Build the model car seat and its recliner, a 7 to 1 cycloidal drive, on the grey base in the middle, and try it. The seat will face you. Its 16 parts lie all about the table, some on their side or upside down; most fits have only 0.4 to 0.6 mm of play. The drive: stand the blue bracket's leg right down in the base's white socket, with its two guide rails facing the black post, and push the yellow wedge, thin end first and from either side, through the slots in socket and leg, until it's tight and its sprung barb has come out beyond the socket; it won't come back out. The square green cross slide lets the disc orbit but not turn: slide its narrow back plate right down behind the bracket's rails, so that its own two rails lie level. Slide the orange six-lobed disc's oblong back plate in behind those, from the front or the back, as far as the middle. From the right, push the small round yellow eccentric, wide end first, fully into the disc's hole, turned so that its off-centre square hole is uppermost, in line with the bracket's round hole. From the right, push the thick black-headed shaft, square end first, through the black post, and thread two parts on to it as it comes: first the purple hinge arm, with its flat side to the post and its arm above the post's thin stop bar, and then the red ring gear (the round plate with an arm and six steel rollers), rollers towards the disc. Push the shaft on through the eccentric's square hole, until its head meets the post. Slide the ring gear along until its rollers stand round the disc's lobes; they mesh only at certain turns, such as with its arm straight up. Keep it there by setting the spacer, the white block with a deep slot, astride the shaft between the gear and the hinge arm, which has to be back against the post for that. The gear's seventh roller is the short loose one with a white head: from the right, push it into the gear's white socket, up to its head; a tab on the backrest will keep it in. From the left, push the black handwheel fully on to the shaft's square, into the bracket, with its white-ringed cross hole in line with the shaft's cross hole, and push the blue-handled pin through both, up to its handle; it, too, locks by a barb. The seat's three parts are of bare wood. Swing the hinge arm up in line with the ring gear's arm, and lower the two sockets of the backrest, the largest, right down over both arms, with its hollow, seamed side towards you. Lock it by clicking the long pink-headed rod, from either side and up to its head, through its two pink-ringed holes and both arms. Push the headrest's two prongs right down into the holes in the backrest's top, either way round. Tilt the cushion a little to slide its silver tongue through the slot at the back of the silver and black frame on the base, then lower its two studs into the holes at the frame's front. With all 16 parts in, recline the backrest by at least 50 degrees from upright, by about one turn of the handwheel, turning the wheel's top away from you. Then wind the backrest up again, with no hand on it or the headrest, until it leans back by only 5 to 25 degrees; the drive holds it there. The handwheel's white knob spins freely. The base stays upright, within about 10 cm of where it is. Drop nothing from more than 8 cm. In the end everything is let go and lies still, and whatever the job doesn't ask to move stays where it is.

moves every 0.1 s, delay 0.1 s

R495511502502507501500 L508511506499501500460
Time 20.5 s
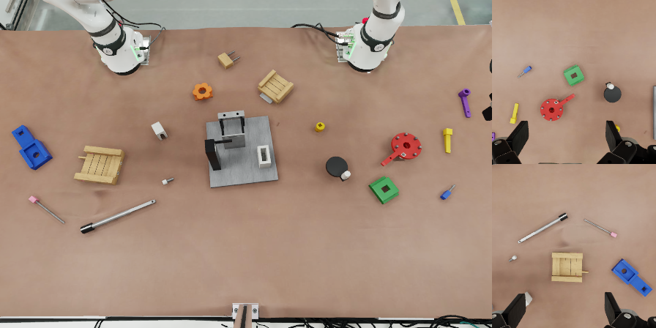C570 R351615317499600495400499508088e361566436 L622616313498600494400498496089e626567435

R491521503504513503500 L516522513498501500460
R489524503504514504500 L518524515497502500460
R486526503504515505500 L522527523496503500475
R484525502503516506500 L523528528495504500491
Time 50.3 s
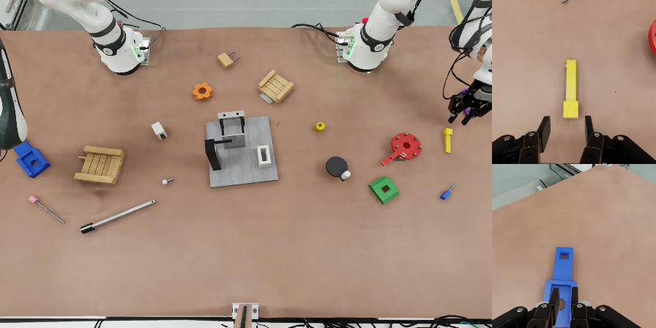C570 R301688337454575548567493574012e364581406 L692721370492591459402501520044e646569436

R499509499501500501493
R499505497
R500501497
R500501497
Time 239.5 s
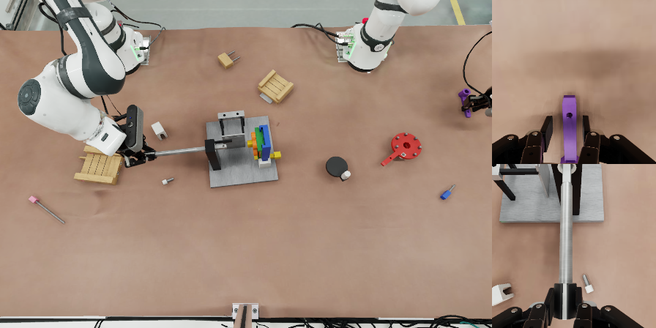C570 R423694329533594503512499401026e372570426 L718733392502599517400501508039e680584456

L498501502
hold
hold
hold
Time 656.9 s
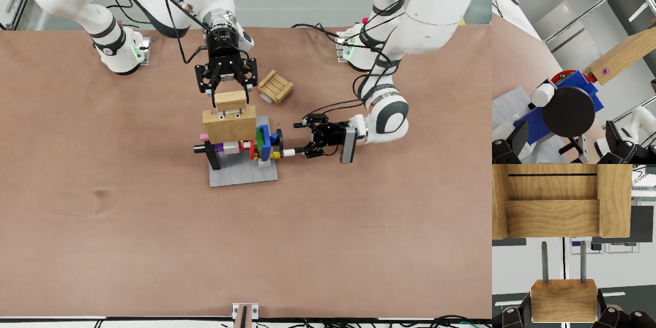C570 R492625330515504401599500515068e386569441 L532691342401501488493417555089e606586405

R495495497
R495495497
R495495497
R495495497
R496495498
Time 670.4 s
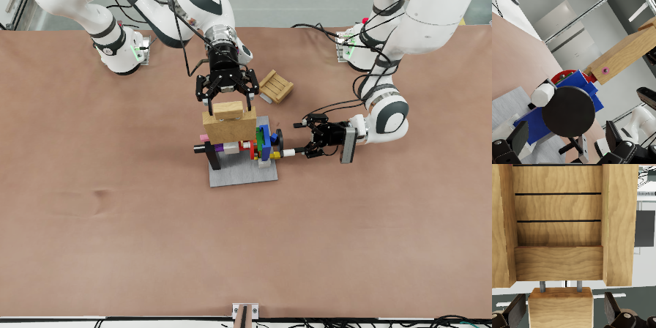C570 R490636330514503401599500514088e389571437 L532691342401501488493417555089e606586405

R497488498
R497488498
R497490499
R497492499
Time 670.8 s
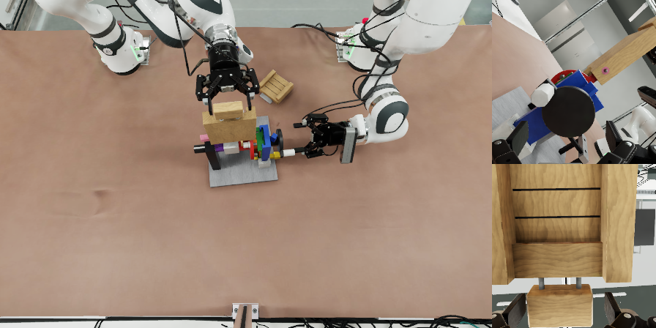C570 R491634329514503401599500514088e389571437 L532691342401501488493417555089e606586405

R497495500
R496501515502500502500
R495507530505500502500
R494510535506501502500
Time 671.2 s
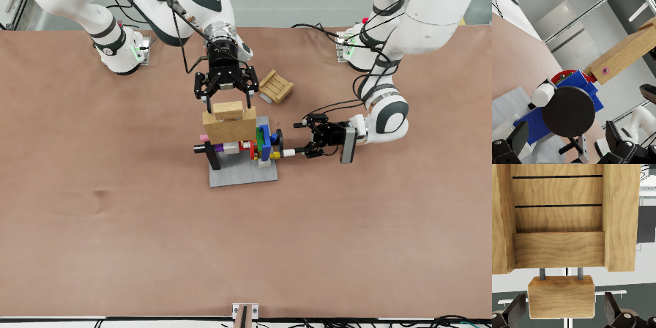C570 R490632330514502401599500514088e388570438 L532691342401501488493417555089e606586405

R495515544510503500500
R496518548513505499500
R498519546513506498500
R503524543515507497460
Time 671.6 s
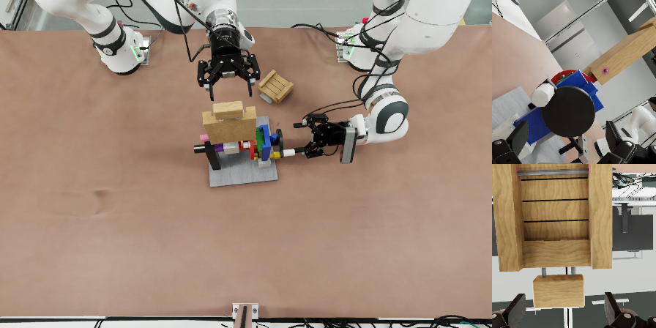C570 R491635341513509401599498513088e387569442 L532691342401501488493417555089e606586405

R506530540517509497460
R507530533516509497460
R513532531517510497470
R519536529519511496486
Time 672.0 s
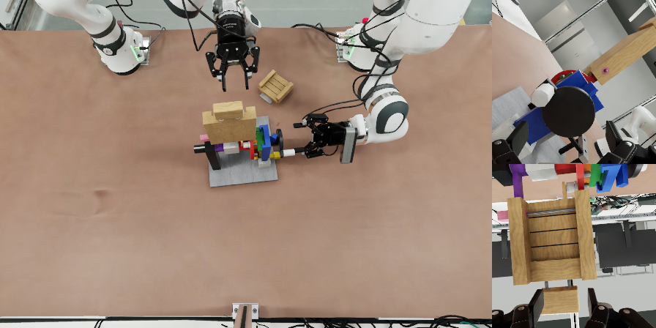C570 R493641352508522403599492506050e387568445 L532691342401501488493417555089e606586405

R521538525518510497492
R525543525519510497500
R526547526521511496500
R524545524520510497500
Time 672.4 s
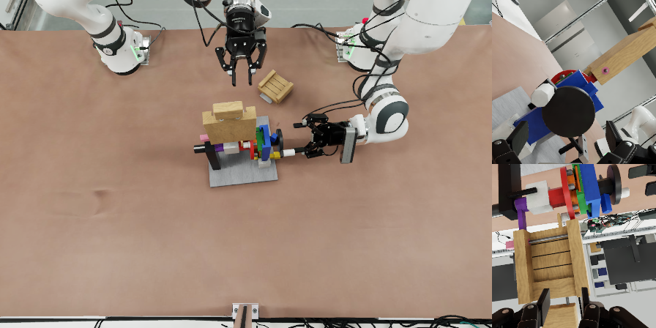C570 R497647360502536407599486497039e391570443 L532691342401501488493417555089e606586405

R526545527520511497500
R526546529521511497500
R524543529520510497500
R526545531521510497500
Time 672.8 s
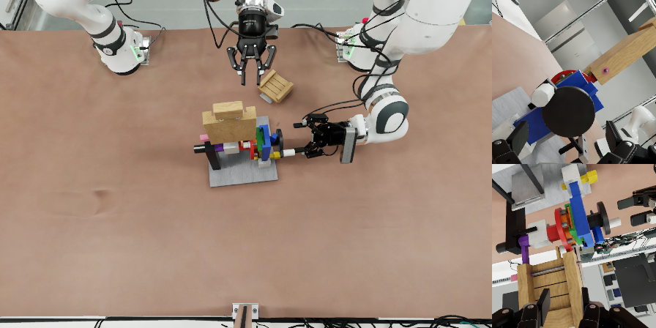C570 R503656367497551414597482487039e397573439 L532691342401501488493417555089e606586405

R525546532522511497500
R523543530520511497500
R525544532521511497500
R525546535522511496500
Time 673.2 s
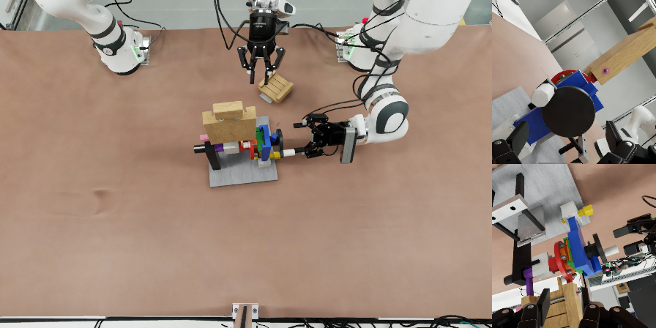C570 R509665374494564423595481477039e402578435 L532691342401501488493417555089e606586405

R523544534520511497500
R524544535521512496500
R525546537522512496500
R523543535521511497500
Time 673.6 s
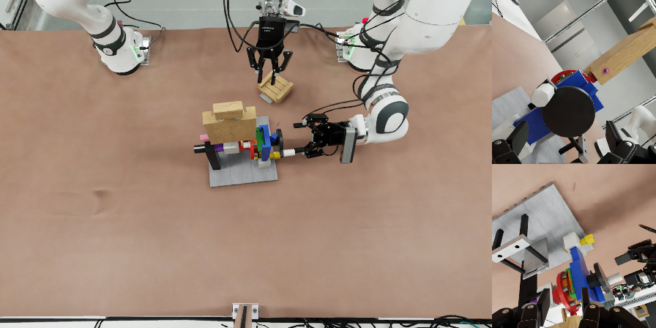C570 R515674381492576435592481467039e408582432 L532691342401501488493417555089e606586405

R524544537521511496500
R525545539522512496500
R524542538521511496500
R526543539522511496500
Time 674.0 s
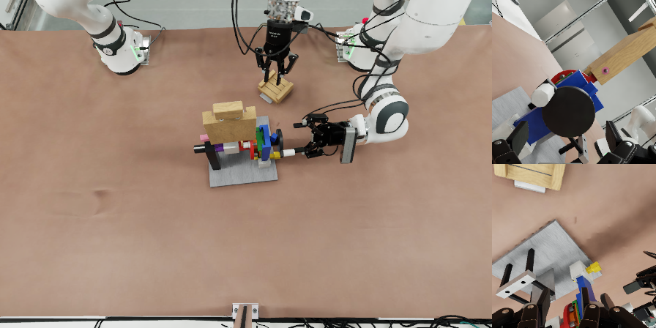C570 R520683389491586449588483456039e412588428 L532691342401501488493417555089e606586405

R527544540523512495500
R526542538522511495500
R527543539522511495500
R528544541523511495500
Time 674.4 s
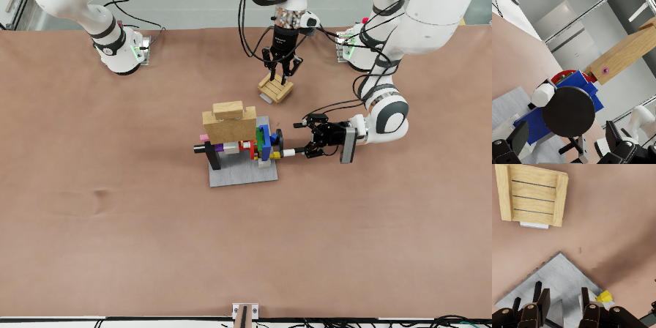C570 R526691396492593464584486447039e417594425 L532691342401501488493417555089e606586405

R526541539522511496500
R525540537520510496500
R522537534519509496500
R520534532517508497500
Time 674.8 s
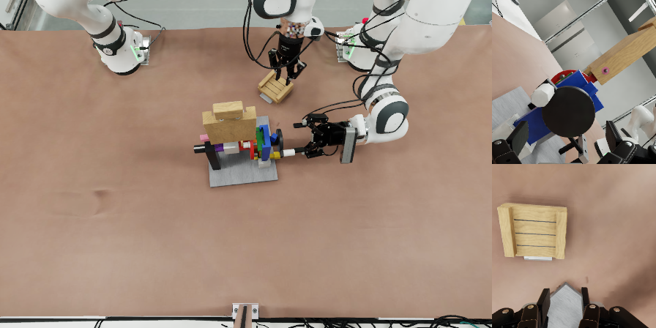C570 R531700403495598479579491439039e420600422 L532691342401501488493417555089e606586405

R516530530516508498500
R514525526514507498500
R511523522511506499500
R508521519509505499500
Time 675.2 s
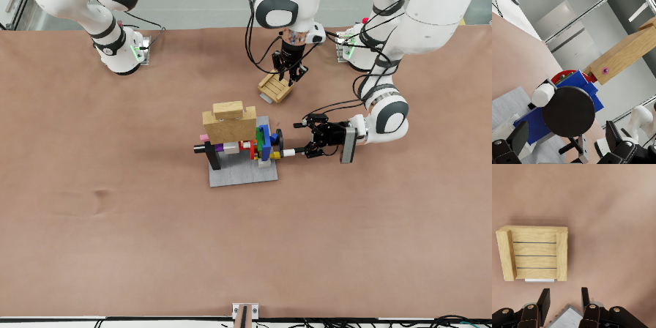C570 R535706407497599488576494435039e423605420 L532691342401501488493417555089e606586405

R506521518508504500500
R505520517508504500500
R505521516507503500500
R505521516507503500500
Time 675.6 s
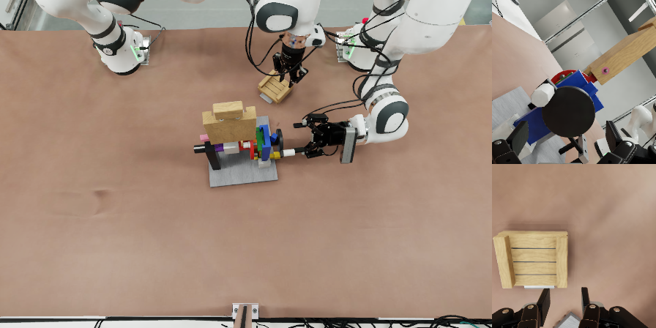C570 R535709408497599489576495435039e423607419 L532691342401501488493417555089e606586405

R504519515507503500500
R504516514506503501500
R504514513506503501500
R504512512506503501500
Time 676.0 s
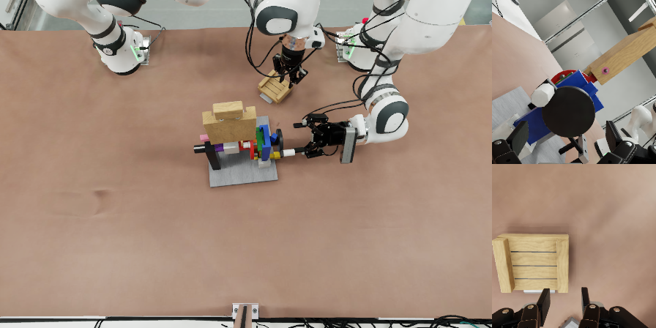C570 R536711409497600490576496435039e424608419 L532691342401501488493417555089e606586405

R504512512505503501500
R503512513505503501500
R503511512505503501500
R503508509504502500500
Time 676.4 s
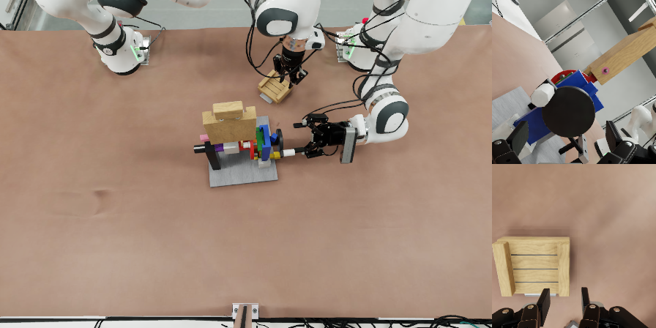C570 R536713410497600492575497434039e424609419 L532691342401501488493417555089e606586405

R502504505
hold
R500497501
R499497500
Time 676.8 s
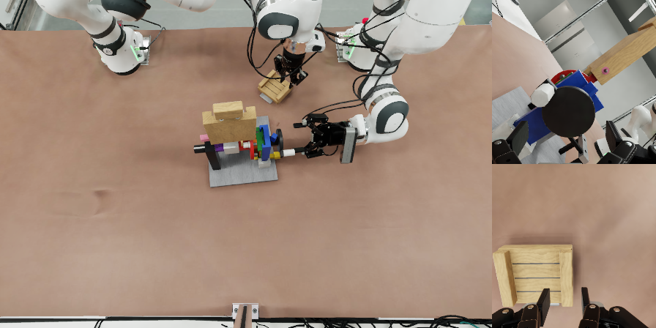C570 R537715412497600496574499432039e425611419 L532691342401501488493417555089e606586405

R499497500
R498498500
R498498500
R498498500
R498498500
R498499499
R497499499
R497507499
R496515499
R496522499
R496526499
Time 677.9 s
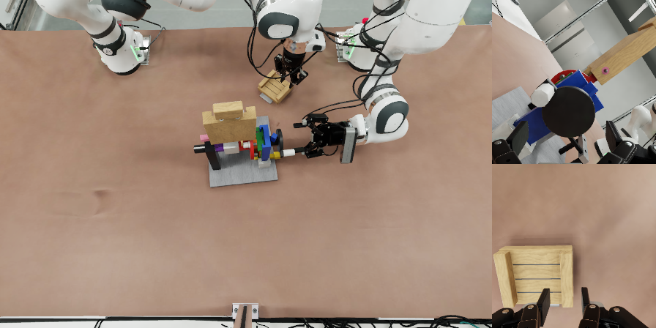C570 R537715412497600496574499432039e425611419 L532691342401501488493417555089e606586405

R498524499
R500522499
R501520499
R501518498
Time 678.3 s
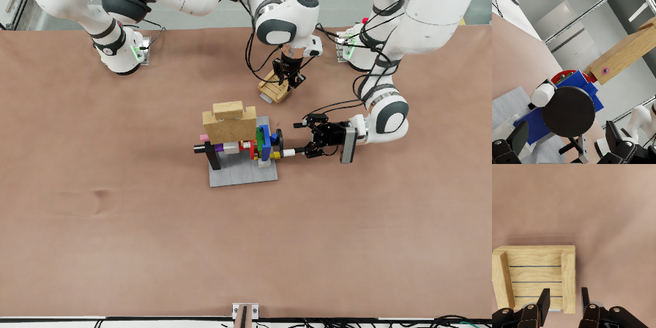C570 R536720412496600497574500432039e426612418 L532691342401501488493417555089e606586405

R501517498
R501517498
R502517498
R502515498
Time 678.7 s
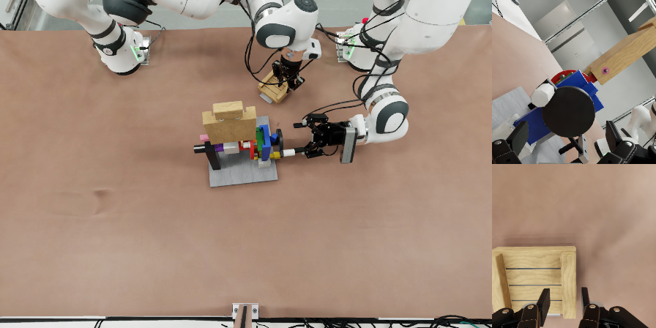C570 R535723412496600497573501432039e426613418 L532691342401501488493417555089e606586405

R502514498
R502513498
R502511498
R502510498
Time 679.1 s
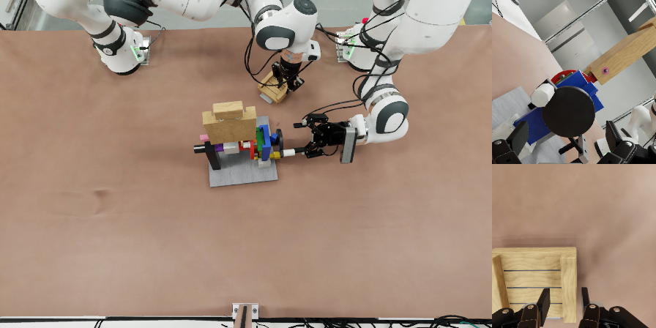C570 R535724412496600498573501432039e426614417 L532691342401501488493417555089e606586405

R503509497
R502509497
R502509497
R502508497
R502506498
R501503498
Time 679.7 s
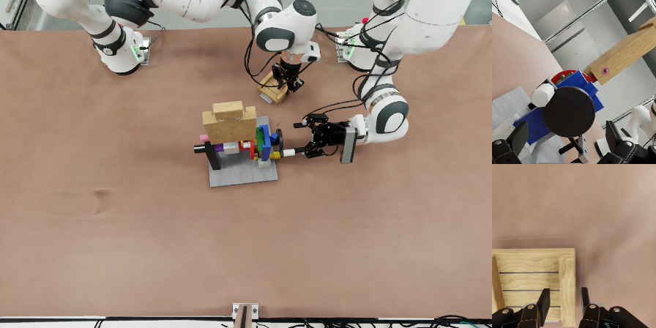C570 R536726412497600496574500432039e427615418 L532691342401501488493417555089e606586405

R501500498
R501499498
R501498499
R501498499
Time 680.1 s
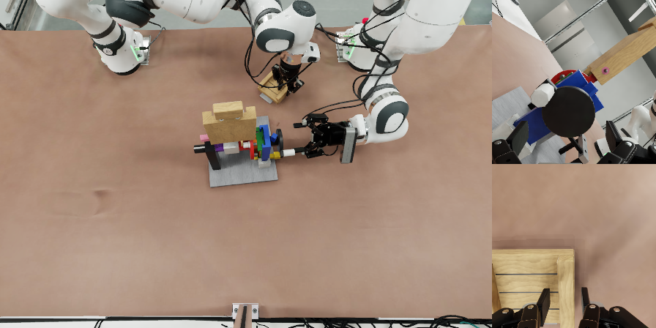C570 R536727412497600495574499433039e427615418 L532691342401501488493417555089e606586405

hold
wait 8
R499500501500501501460
R499500501500501501460
R499500501500500501462
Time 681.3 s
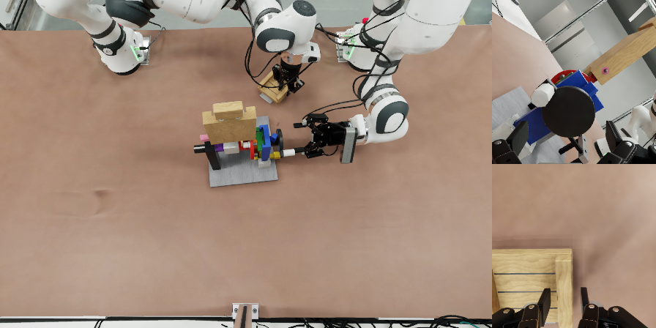C570 R536727411497600495574499432029e427615418 L532691342401501488493417555089e606586405

R499500500500500501479
R499500500500500501482
R499500500500500501482
R499500500500500501482
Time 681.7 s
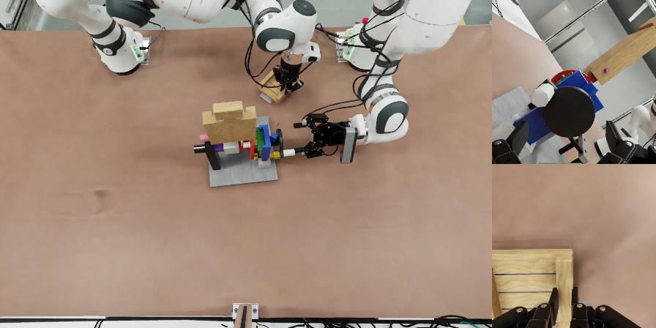C570 R536727412497600495574499432018e427615418 L532691342401501488493417555089e606586405

hold
hold
hold
hold
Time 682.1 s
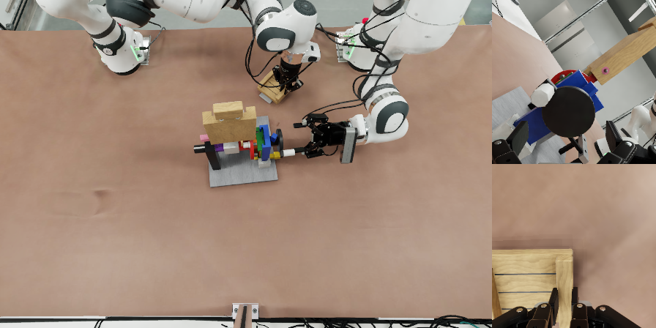C570 R536727412496600495574499432018e427615418 L532691342401501488493417555089e606586405

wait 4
R500484500
R500468500
R497447500501492500490
R494429499501484499490
R488418498502479499490
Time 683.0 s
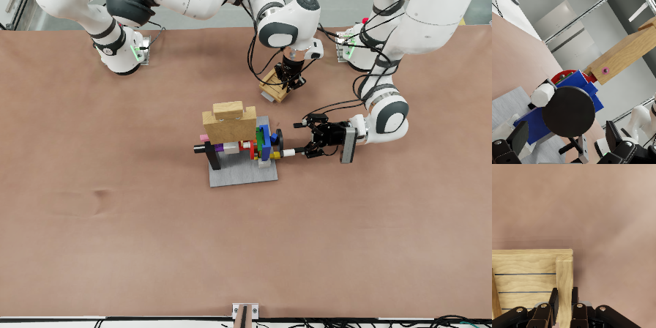C570 R538720411497600494576498435018e426614418 L532691342401501488493417555089e606586405

R482415497502477500490
R471420492502476500490
R463428488502475501490
R454448483502477501490
